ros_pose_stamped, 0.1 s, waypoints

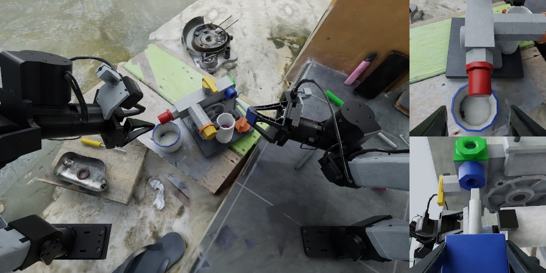R 281 -123 286, 37 93 -6, -4 -5 -100, 45. L 260 135 315, 39 -66 -64, -85 -52 3, 50. Camera 54 0 692, 39 0 -92, 0 -100 0
right_pose: {position: {x: 0.2806, y: -0.1226, z: 0.2861}, orientation: {x: -0.713, y: 0.144, z: -0.122, w: 0.675}}
right_gripper: {position: 0.0455}
left_pose: {position: {x: 0.2599, y: 0.1346, z: 0.3149}, orientation: {x: 0.793, y: -0.437, z: 0.363, w: 0.218}}
left_gripper: {position: 0.0497}

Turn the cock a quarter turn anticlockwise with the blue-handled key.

right_pose: {position: {x: 0.2844, y: -0.1189, z: 0.2874}, orientation: {x: -0.712, y: 0.143, z: -0.127, w: 0.675}}
right_gripper: {position: 0.0000}
left_pose: {position: {x: 0.2576, y: 0.1354, z: 0.3213}, orientation: {x: 0.786, y: -0.443, z: 0.373, w: 0.216}}
